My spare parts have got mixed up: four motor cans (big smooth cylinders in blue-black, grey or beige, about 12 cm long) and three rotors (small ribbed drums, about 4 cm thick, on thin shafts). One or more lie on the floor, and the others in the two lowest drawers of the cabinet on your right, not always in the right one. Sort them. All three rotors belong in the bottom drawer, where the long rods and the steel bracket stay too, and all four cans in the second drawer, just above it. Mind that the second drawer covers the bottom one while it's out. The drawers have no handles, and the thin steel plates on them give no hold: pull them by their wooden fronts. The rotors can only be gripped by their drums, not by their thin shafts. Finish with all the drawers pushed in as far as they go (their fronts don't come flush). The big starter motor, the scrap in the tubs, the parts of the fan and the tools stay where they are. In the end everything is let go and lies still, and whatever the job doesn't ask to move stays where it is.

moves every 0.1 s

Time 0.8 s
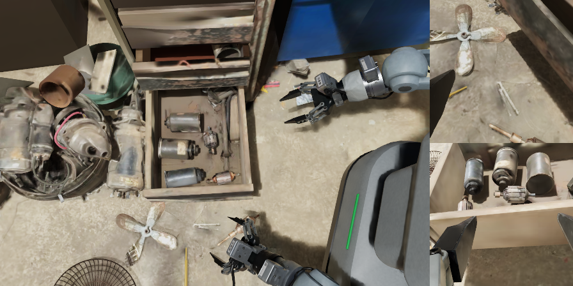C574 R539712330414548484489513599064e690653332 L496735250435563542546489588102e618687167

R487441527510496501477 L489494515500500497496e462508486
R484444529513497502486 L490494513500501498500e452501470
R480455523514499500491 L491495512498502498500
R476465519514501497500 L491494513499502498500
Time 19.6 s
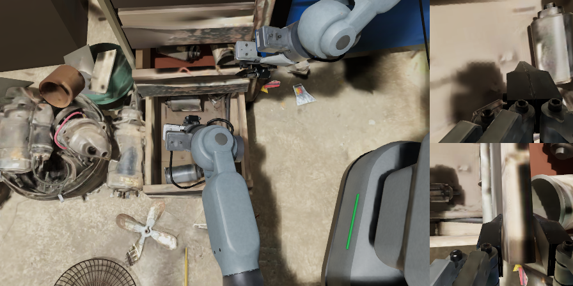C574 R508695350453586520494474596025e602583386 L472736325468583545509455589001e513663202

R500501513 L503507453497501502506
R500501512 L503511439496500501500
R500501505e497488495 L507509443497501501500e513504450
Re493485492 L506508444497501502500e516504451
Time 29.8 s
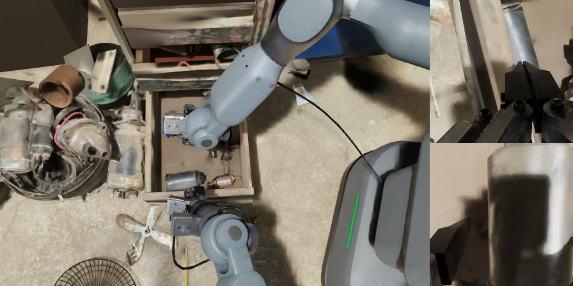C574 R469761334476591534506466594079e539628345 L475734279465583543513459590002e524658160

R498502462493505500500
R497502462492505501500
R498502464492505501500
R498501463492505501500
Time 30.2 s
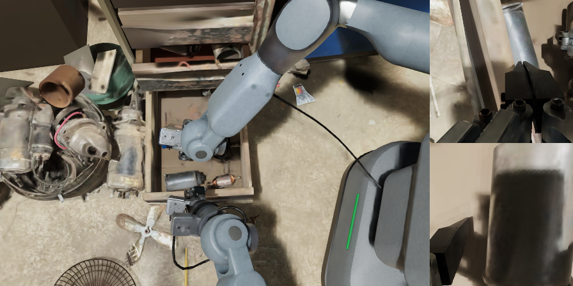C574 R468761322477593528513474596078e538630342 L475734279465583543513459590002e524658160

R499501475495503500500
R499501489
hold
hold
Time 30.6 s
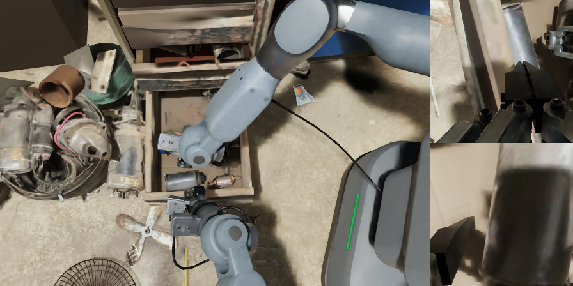C574 R468761316478594525515478596078e538631340 L475734279465583543513459590002e524658160

hold
hold
R501484498500500500510 L503497501498501502500
R500468497500499500510 L506494501496503505500
R497448496500497501500 L506493505496505505519
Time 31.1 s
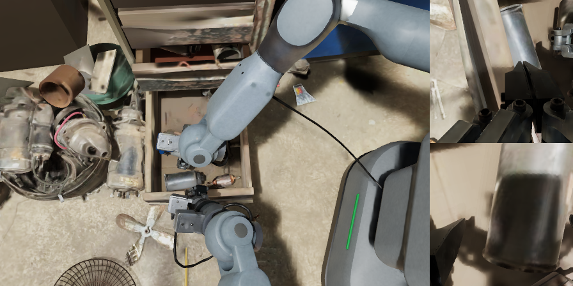C574 R469754315478594524514478597087e538625343 L476733279463583541517463591004e523658161

R497438494501496501496e507466520 L503496506497505504519
R502433497504488501482e512461525 L497497506498504504527
R507433501505480502483 L496499505498503503517
R516434510508483502477 L494500505498503502522
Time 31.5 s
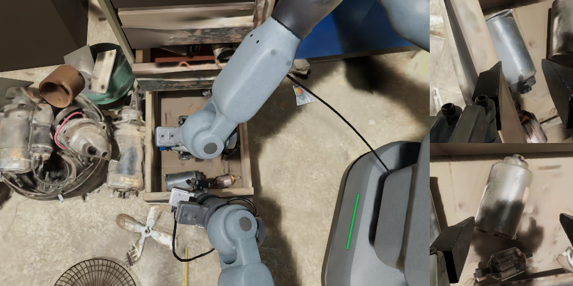C574 R470728315472592526497472596069e543609352 L475732281461583540524467591034e521658163

R523434515510488502485 L493501505498503502515
R528439520507491503482 L492500506499503502521
R530441526503494505489 L493500507499503501515
R533446533500496506491e553452537 L492498509497502502527
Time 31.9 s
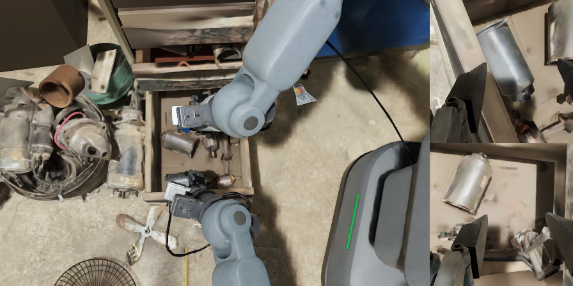C574 R480704324464588529488465593049e556592363 L472732284461583540528469591059e519658167

R536449534497496507495e564456538 L492496512496503503520
R541456538499498508500 L494492521494504504537
R545464538501500509500 L493490526492504505527
R546474531502500509500 L496493541493503505518e488511549
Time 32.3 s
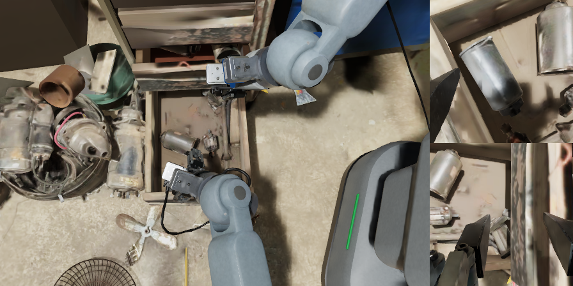C574 R495687339452583528491463593046e582581378 L470729293458584535535479592097e515659179

R543479529503500509500e563494522 L496501547493501505500e492515558
R535487521503500506500e547494512 L499509547495500504500
R528491516503501504500 L498513540496499504500
R515496509 L496513529497498503500
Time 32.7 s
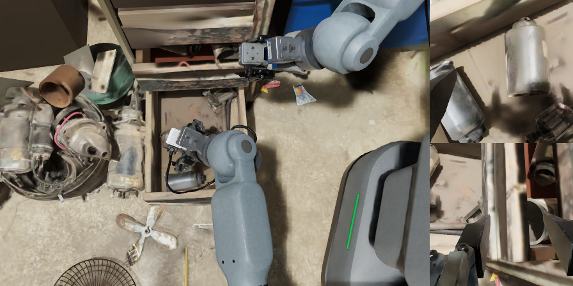C574 R506682347446578532494459591046e599580384 L469731310454583530536486592099e513663198

R506499502 L498511523498498503500
Re501493497 L496506510
Re501493497 L499503502
L498501497
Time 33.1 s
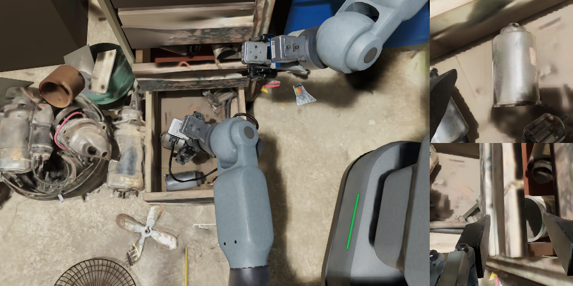C574 R508681348445577532495458591046e600579384 L469733316451583528535489593099e513664206

L499501498
L499501498
L499501498
L499501498
L499501498
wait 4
R500509503 L498516502
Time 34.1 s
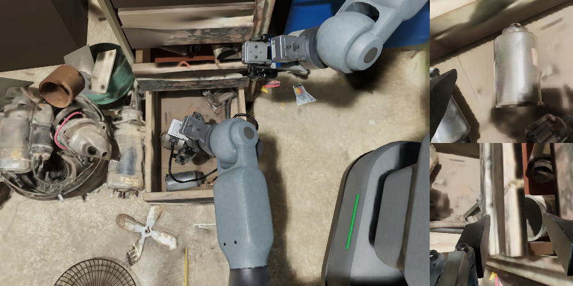C574 R508682348445577532495458591046e600579384 L468734316451582528535489593099e513664206

R500519506 L495533505
R502525509 L496544505
R502525509 L496544505
R501519508 L497539504
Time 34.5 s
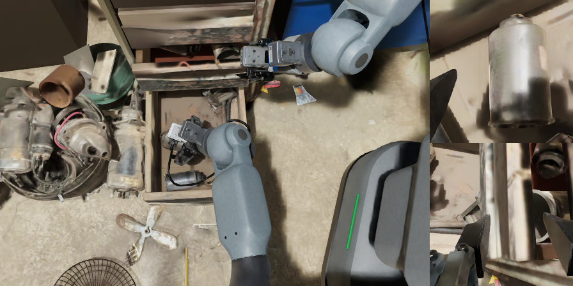C574 R508690350445577532495458591046e598583384 L466749319451582529535489593099e516668210

R502515507 L499537502
R500512507 L501533502
R501513507e497502500 L502531502
R501508505500500500473 L503523502
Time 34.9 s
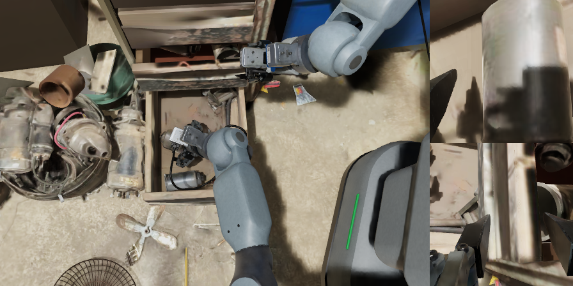C574 R508694353445577532495459591042e597584385 L466761320451582528535489593099e519671214

R501503503500500500473 L502517501
R500500501500500500481 L501508501500500499460
R501501498499500500493 L501503501500500499460
R501501498499500500493 L501500502500501499460
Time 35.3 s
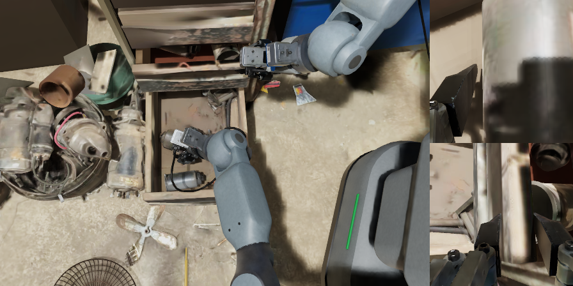C574 R508694353445577532495458591027e597584385 L466764319451583528535489593065e520672215

R501501498499500500493 L501500502500501500460
R501501498 L501500502500500500460
R501501498 L501499502500500500460
R501501499 L501493501500500500460
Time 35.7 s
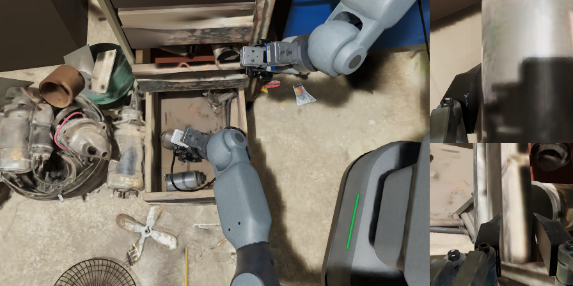C574 R508694353445577532495458591027e597584385 L466764319451583527535490593059e520672215

R501501499 L501487501
L501475501501500500460
L500463502502500500460
L502453503502501500460
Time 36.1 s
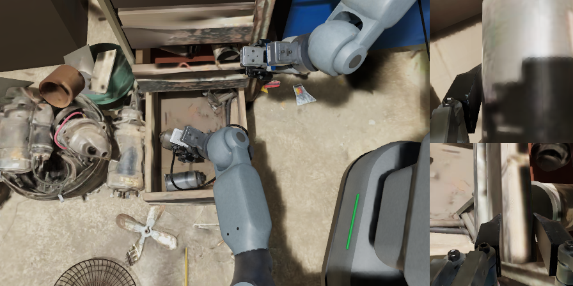C574 R508694353445577532495459591027e597584385 L467755317452583526534490594058e518670212

L503449503
L503447503e495494489
L503447503e496495491
L503467504
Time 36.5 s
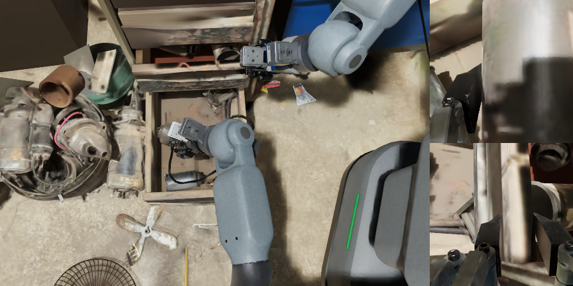C574 R508694353445577532495459591027e597584385 L468738316452583527534490593058e515667207

L501485505
L500496502
L500497502
L500497502
L500498502
L500498502
L500498501
L500498501
L499498502
L499499501
L499499501
L500498502
L500498502
L499498501
L499498501
L500498502
L500498502
L500498502
L500498502
L500498502
L500498502
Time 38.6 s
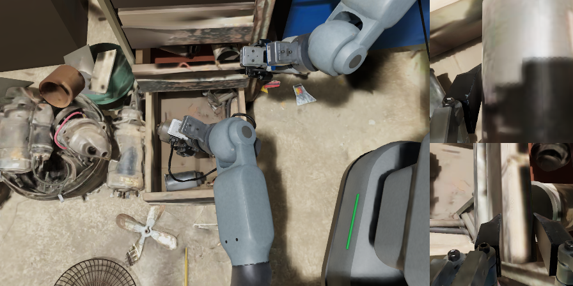C574 R508694353445577532495459591027e597584385 L468736317452583528535489593058e515666207

L500499501
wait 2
L500486496501503500490
L500472492502507499490
R501501492 L498453488503510500490
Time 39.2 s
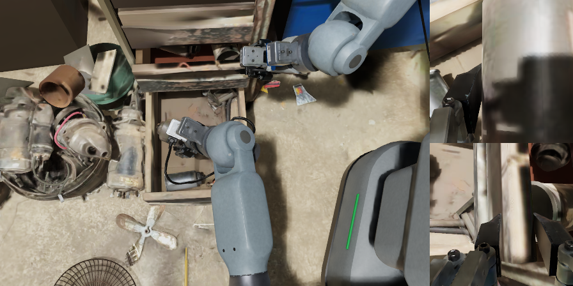C574 R508694353445577532496459591027e596584385 L469729315455583532541487590058e513664201

R501501486499500499490 L499442485504512501490
R502501470497500497490 L502435484505515503490
R503501460496500497490 L503433482505516504490
R503501452496499497490 L506433482506516505490e492459453
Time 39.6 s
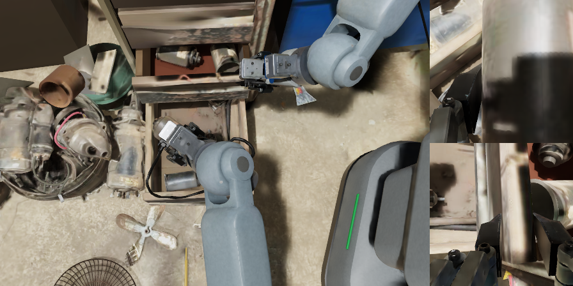C574 R508694342447580530496463593026e588582381 L470705307461580546559484579058e509653185

R503501451496499497490 L506432482506516506490e495455452
R503502452496499497504 L504440489504516505490
R503502453496499498500 L503448498503515503490
R503502453496499498500 L499463507502512500490
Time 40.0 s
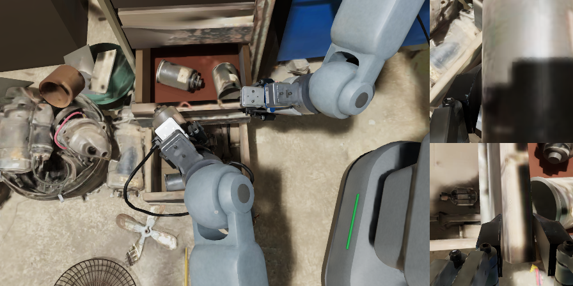C574 R509694324450583526496468595025e574581374 L473682305469575559576482562058e507636174

R503502453496499497500 L495474510500508499490e487441502
R503502453496500497500 L493486515497507498490e486440514
R502502454496500497500 L491489520496507498490
R502502454 L495495525496508497490
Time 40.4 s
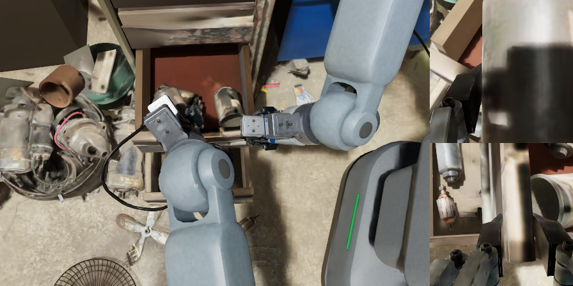C574 R510694306453586522495473596025e561582364 L473676313481577560583480552058e502615180

R502501454 L497498527496508498490
R502501454 L505505532496510499490
R502501455 L511510536496513500490e498463547
R501501465 L520522539496515502490e498478550
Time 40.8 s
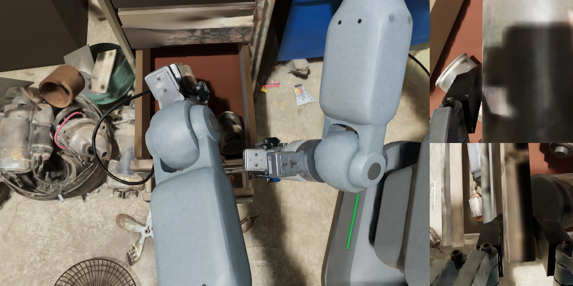C574 R511694289453586521495474596025e549583352 L479679328493580559591481537058e500601197

R501501476 L522528540496516504490
R500501491 L523536532497513502490
R500501498e496510500 L518540524498509501490
Re497510503 L510549511499503501490e500511524
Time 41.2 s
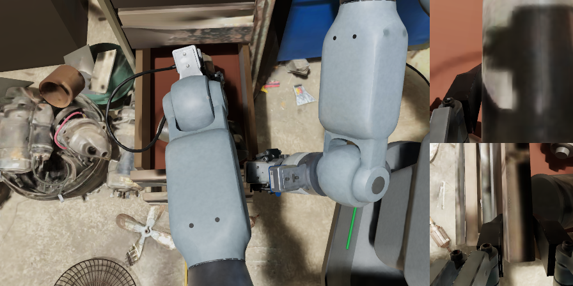C574 R512694285453586520494474596025e546585348 L488692340500582557597485522058e499603212

L508555505e500514518
L505553498
L504546498
L502533500
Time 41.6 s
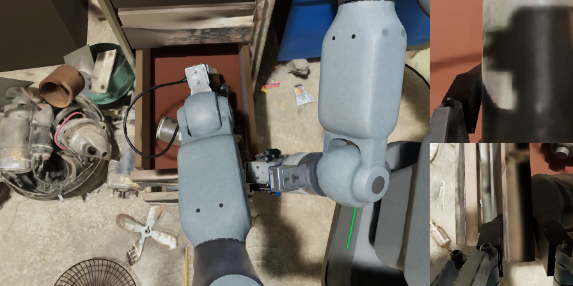C574 R512694285453586520494474596025e546586348 L491711341500583556597486521058e499609217

L501526500
L500518500
L500514500
L499508500500500499526
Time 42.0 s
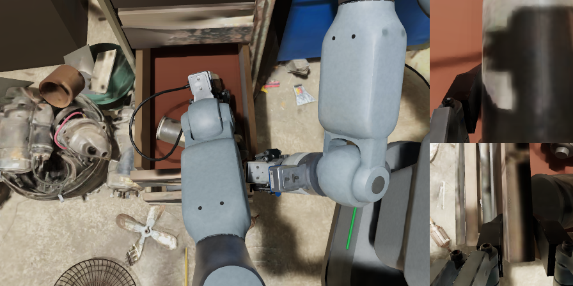C574 R512694285453586520494474596025e546586348 L492717341500583556597485521059e499613219

L498503500500500500526
L497501500500500500523e501495503
L498502499500500500507e501495502
L498503498
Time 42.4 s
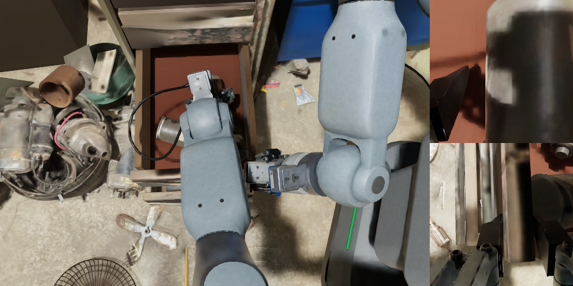C574 R512694285453586520494474596025e546586348 L492717342500582557597485521083e500612220

L498503498
L498502498
L499502498
L499502498
L499503498
L498503498
L498503498
L498503498
L498503498
L498503498
L499502499
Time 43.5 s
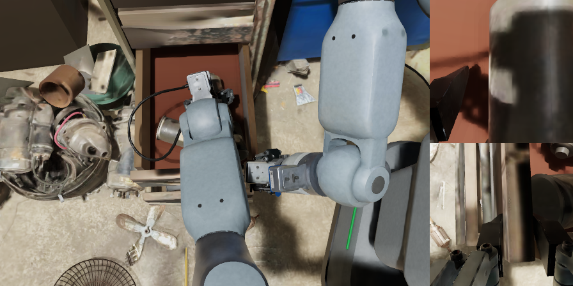C574 R512694285453586520494474596025e546586348 L491718341500582557597486521083e500612220

hold
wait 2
L499486499
L496472499
L492457499
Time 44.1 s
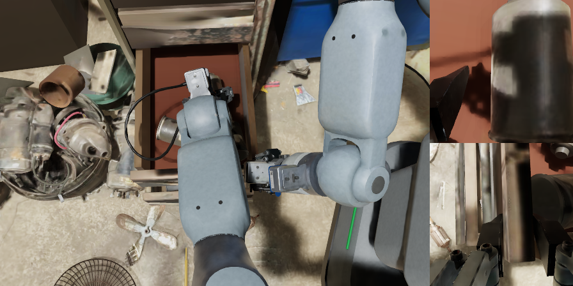C574 R512694285453586520494474596025e546586348 L490711340500583556597485521083e500608218

L491452499501499501500
L485452488501494501500
L479454478500489502500
R499501507 L472458466500485503500e505466467
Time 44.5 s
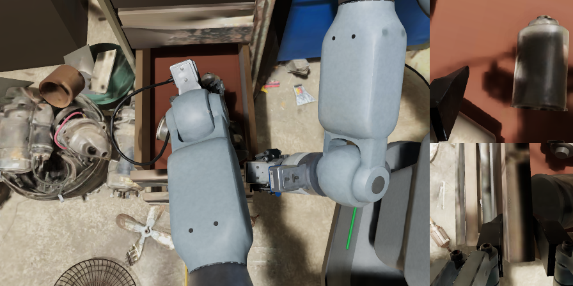C574 R512694285453586520494474596025e547586349 L483694334493582556593486533083e500598209

R499501513 L472460461500482503500e507465465
R498501529 L468469451498480503500
R497500544 L470474449497479502500
R497500553503503500500 L471483446496478501495
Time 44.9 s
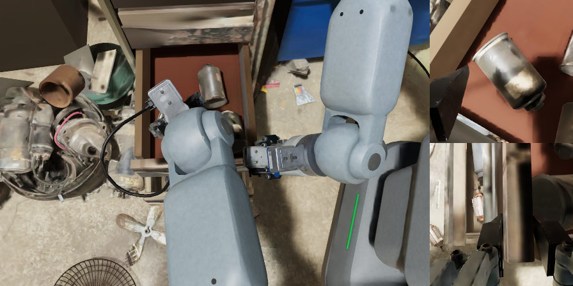C574 R511694294453586518493476597024e554585358 L470682315474584548579489560082e503588196

R497500553503502500500 L472488445495478500495
R497501550 L475499449494478500495
R498500550 L477506457493479500500
R498500551e540495528 L485518469493482500500
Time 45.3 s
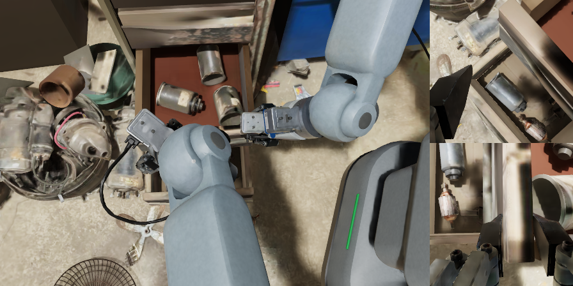C574 R510695312453586519492475597025e569584372 L460683295462587531556495583077e504586191

R497500551502503500500e541497525 L488524478493484501500
R497500550 L497537488492483500500e487530523
R497500549 L502545494491481499500e484545530
R498500539 L512555504493480497500
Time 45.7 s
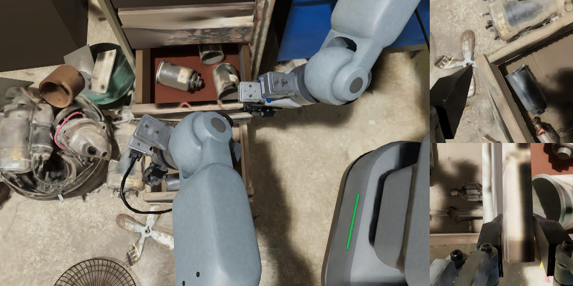C574 R509695328453586520493474596025e583584380 L458698290456590509532506595077e501597201

R498500530 L513557507493478497500
R499500516 L513557507492478497500e496563546
R499500508 L512556506492479498500e501573542
R499500505 L515552508495481496500
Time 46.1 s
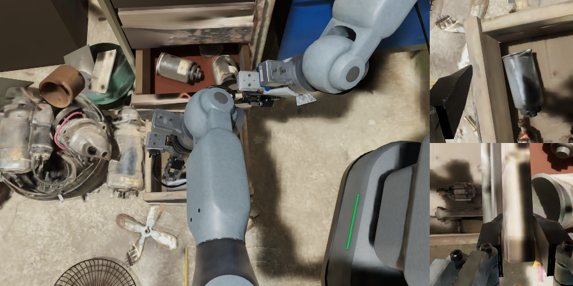C574 R509695332453586520494474596025e588585382 L463717292459590489506515599077e499616217

R499500505 L513542508496484497500
R499500505 L505528505497488499500e510537522
R499500505 L504522503497491499500e509535515
R499500505 L505514502499495498500
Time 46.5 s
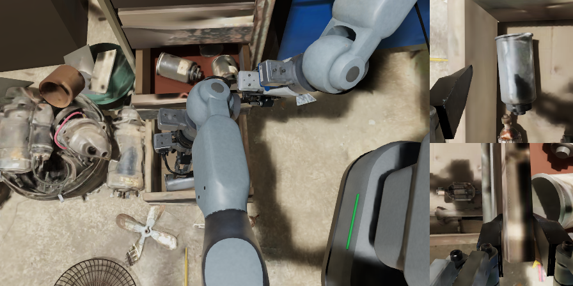C574 R509695332453586520494474596025e588585382 L467731295464591477488520597077e503631228

R499500505 L502504502
R499500504 L499498500
R499500504 L499498500
R499500504
R499500504
R499500504
R499500504
R499500504
R499500504
R499500504
R499500504 L502515498500499500500
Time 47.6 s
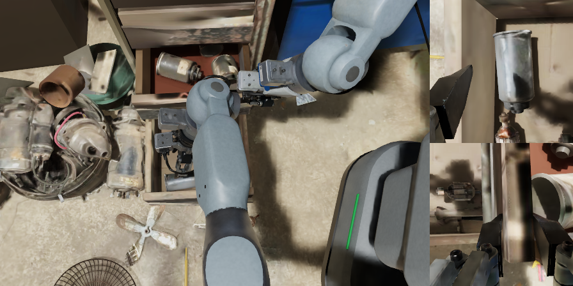C574 R509695333453586520494474596025e588585382 L467731295465591477488520597077e503633229

R499500504 L505529496499499499500
R499500504 L509540493498499497495
R499500504 L509539493498499497495e510532503
R499500504 L507535493e510531500
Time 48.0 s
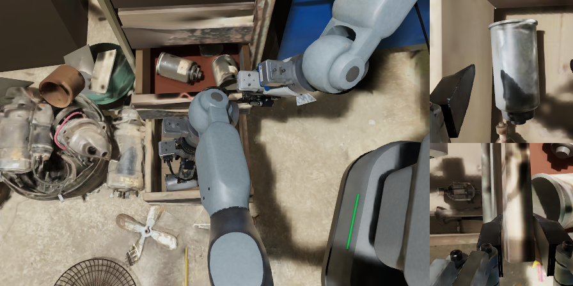C574 R509695333453586520494474596025e588585382 L468745292466591474487522597073e506641230

R499500504 L511534494
R499500504 L509529496500500501500
R499500504 L507527495
R499500504 L507524495500501501500
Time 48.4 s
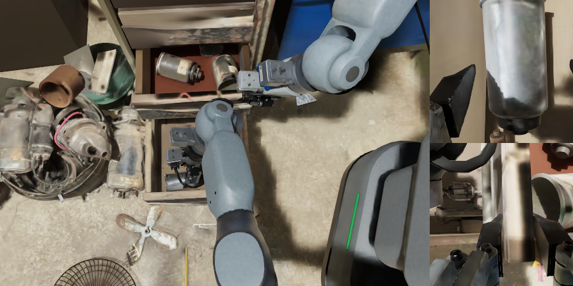C574 R509695333453586520494474596025e588585382 L471756291466590475486522597073e509648230

R499500504 L505521495
R499500504 L504517496
R499500504 L502514496
R499500504 L501507499500500500460
